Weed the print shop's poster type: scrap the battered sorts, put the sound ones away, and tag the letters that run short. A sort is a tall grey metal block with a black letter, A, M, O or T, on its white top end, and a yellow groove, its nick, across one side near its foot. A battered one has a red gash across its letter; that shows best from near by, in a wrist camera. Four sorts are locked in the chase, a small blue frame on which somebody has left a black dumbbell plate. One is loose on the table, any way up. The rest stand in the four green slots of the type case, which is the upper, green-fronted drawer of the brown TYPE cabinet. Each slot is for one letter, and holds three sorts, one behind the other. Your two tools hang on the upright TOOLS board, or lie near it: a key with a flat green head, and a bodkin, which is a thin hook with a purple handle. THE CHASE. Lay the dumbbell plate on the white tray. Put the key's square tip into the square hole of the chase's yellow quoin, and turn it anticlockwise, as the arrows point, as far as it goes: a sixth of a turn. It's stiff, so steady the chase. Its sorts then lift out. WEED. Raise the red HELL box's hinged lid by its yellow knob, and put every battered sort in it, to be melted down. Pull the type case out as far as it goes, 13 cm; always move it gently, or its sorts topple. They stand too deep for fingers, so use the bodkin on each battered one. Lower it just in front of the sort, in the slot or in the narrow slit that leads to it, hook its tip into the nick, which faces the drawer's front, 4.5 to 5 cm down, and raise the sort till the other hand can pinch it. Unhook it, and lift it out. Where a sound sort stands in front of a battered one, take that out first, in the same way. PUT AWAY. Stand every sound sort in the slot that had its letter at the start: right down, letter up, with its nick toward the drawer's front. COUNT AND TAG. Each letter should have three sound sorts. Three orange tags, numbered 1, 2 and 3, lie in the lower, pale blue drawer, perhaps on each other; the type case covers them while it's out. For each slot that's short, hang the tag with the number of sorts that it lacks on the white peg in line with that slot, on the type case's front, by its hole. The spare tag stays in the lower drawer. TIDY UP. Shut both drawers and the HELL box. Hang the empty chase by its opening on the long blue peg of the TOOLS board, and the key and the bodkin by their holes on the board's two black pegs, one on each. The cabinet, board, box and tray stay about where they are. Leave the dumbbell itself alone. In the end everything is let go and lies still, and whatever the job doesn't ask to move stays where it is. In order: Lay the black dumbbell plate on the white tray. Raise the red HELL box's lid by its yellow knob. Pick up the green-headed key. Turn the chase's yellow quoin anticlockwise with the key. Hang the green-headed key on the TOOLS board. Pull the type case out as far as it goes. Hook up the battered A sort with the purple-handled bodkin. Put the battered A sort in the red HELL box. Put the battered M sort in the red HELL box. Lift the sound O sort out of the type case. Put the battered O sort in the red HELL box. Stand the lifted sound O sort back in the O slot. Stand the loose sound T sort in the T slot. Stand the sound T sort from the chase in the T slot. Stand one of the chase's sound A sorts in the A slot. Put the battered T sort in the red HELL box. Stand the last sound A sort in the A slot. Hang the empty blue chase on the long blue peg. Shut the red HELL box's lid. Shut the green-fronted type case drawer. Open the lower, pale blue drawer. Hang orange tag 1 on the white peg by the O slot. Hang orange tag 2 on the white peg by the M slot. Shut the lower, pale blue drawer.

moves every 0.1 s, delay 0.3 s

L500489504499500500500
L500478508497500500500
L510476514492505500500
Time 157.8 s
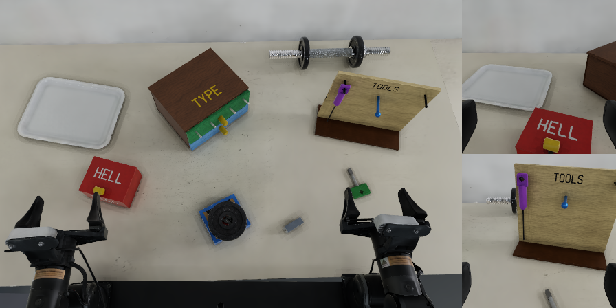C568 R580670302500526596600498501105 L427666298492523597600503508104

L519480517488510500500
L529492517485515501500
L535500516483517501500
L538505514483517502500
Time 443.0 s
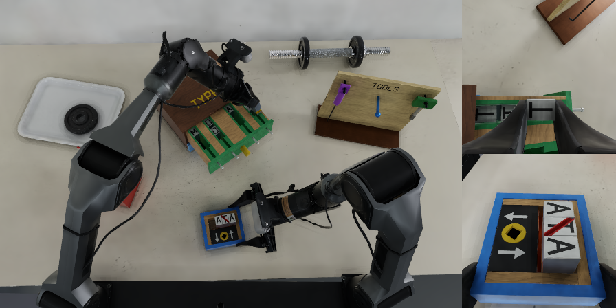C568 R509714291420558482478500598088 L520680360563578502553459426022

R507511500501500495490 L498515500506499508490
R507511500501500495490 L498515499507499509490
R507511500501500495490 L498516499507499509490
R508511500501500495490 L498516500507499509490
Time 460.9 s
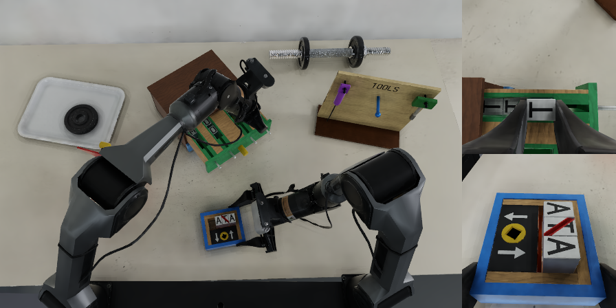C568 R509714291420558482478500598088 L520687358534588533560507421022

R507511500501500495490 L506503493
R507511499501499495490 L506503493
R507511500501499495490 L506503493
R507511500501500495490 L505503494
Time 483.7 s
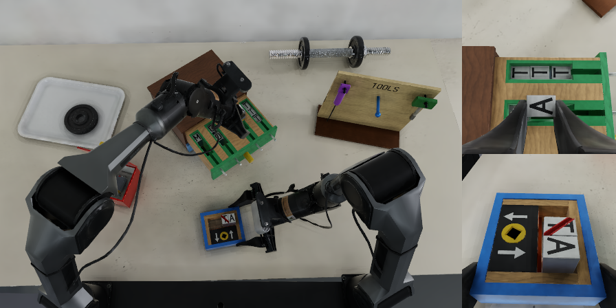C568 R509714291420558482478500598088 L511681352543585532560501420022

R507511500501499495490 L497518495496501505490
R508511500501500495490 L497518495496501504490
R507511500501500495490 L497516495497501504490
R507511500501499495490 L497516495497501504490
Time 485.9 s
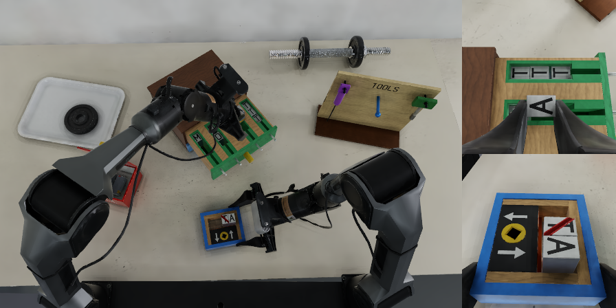C568 R509714291420558482478500598088 L510681352548579537560501420022

R507511500501500495490 L498497495
R508511500501500495490 L498496496
R508511500501500495490 L498496496
R507511500501499495490 L499497496
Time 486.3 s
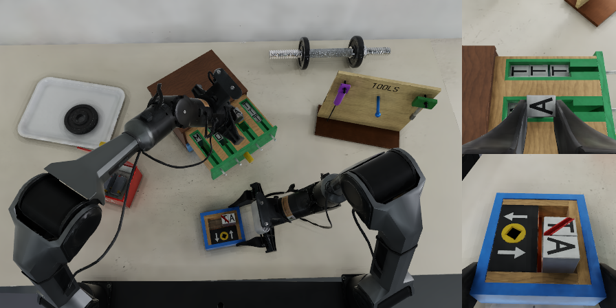C568 R509714291420558482478500598088 L510681351551577539559501420022

R507511500501499495490 L499497496
R507511500501500495490 L499496497
R507511500501500495490 L500496498
R507511500501499495490 L501494500
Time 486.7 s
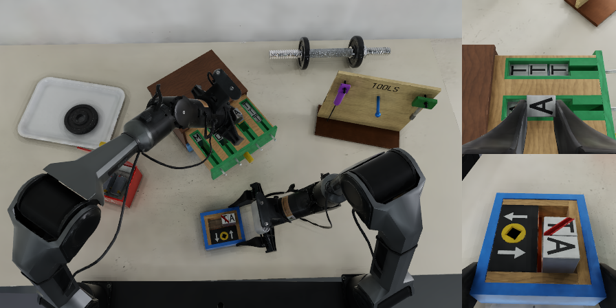C568 R509714291420558482478500598088 L510682350551577538559501419022

R508511500501500495490 L500495500
R508511500501500495490 L500495500
R507511500501499495490 L500496500
R507511500501499495490 L500496500
R507511500501500495490 L500497501
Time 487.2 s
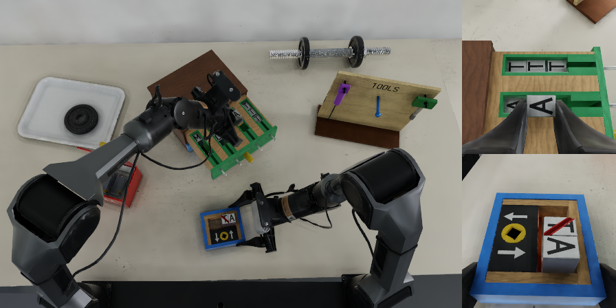C568 R509714291420558482478500598088 L510682350551577538559500419022

R507511500501500495490 L500498501
R507511500501499495490
R508511500501500495490 L500500502
R508511500501500495490 L500499502
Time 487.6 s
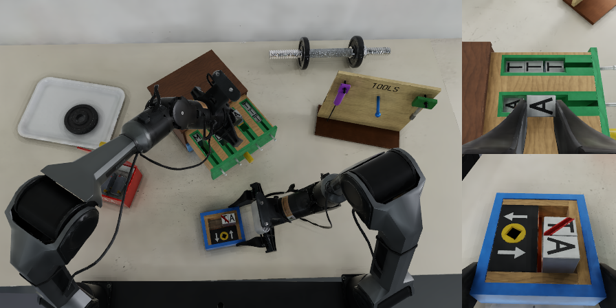C568 R509714291420558482478500598088 L510681349552577537559500419022

R507511500501499495490 L500499502
R507511500501499495490
R507511499501500495490 L500499502
R507511500501500495490
R507511500501499495490
R508511500501500495490
R508511500501500495490 L500500501
R507511500501499495490 L499501500
R507511500501499495490 L500502498
R507511500501500495490 L501502497
R507511500501500495490 L501503496
R507511500501499495490 L501505496
R507511500501500495490 L501506497
R508511500501500496490 L501507497
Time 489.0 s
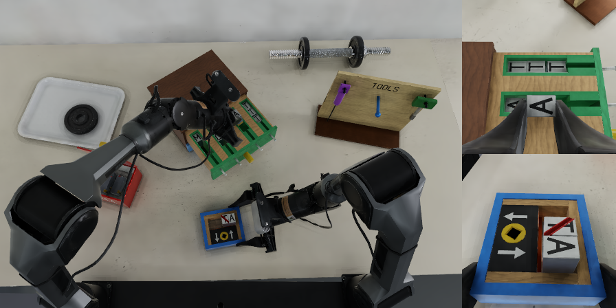C568 R509714291420558482478500598088 L509681350551577539560501420022

R508511500501500495490 L500508498
R507511500501499495490 L499509499
R507511499501499495490 L499508498
R507511499501500495490 L500508498
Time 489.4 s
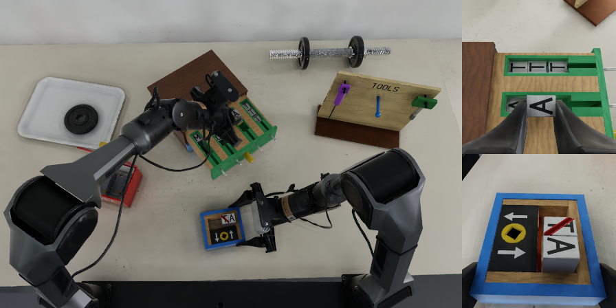C568 R509714291420558482478500598088 L509681350552576539559501419022

R507511500501500495490 L500508498
R508511500501499495490 L500508498
R508511500501500495490 L500508498
R507511500501500495490 L500508498
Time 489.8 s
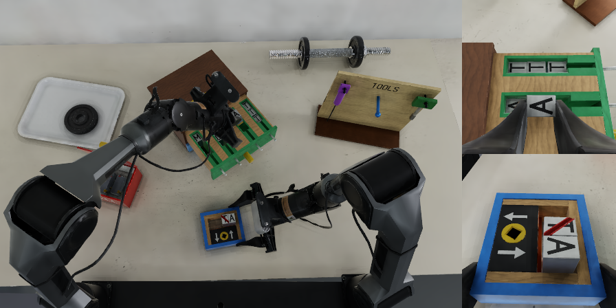C568 R509714291420558482478500598088 L509682350552576539559501419022

R507511499501499495490 L499507498
R507511500501499495490 L499505498
R507511500501500495490 L499504498
R507511500501500495490 L499504498
R508511500501500495490 L499503498
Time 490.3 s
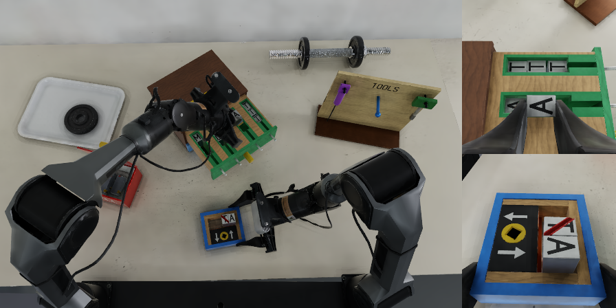C568 R509714291420558482478500598088 L509682350552576539559501420022

R508511500501500495490 L499503498
R508511500501500495490 L499503498
R507511500501499495490 L499503498
R507511500501499496490 L499503498
R507511500501500495490 L500503498
R507511499501499495490 L500502498
R507511499501499495490 L500502498
R507511500501500496490 L500502498
R507511500501500495490 L500502499
R507511499501499495490 L500502499
R507511499501499495490
R507511500501500495490 L501503499498500502490
R508511500501500495490 L503504498497501504490
R508511500501500495490 L504504499496501505490
R507511500501500496490 L504504500496501506490
R507511500501499495490 L503505500495501506490
R507511499501499495490 L503506501495501507490
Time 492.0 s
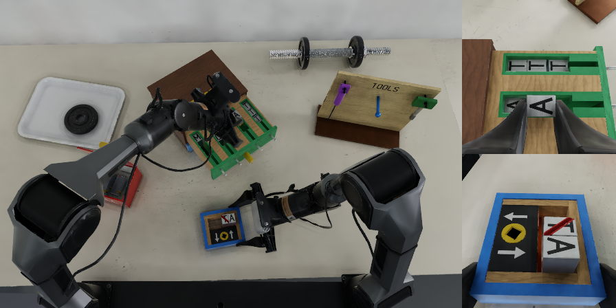C568 R509714291420558482478500598088 L510683350550578537560501420022

R507511500501500495490 L503507501496501507490
R507511500501500495490 L503508501496501507490
R507511500501499495490 L502507502496501507490
R508511500501500495490 L502507502496501506490
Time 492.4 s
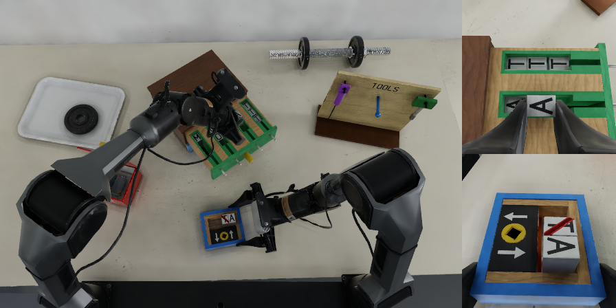C568 R509714291420558482478500598088 L510684351545583533560500420022

R508511500501500495490 L502504501498501504490
R507511500501499495490 L502498501
R507511499501499495490 L501494501
R507511500501500496490 L501493501
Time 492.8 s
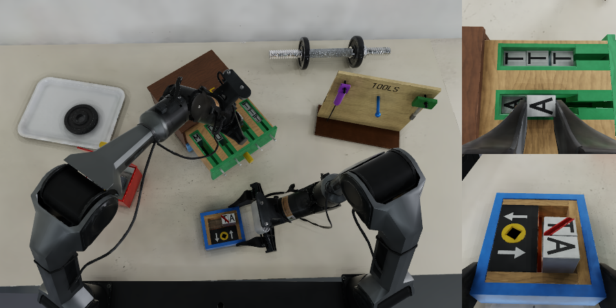C568 R509714291420558482478500598088 L510688351540587529559500419022

R507511500501500495490 L501493501
R507511499501499495490 L502493501
R507511499501499495490 L501493501
R507511500501500495490 L501494501
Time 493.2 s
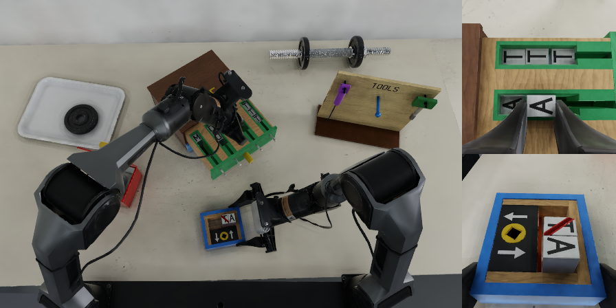C568 R509714291420558482478500598088 L510689351540587529559500419022

R508511500501500495490 L501494501
R508511500501500495490 L501494501
R507511500501499495490 L501495501
R507511500501499495490 L501496501
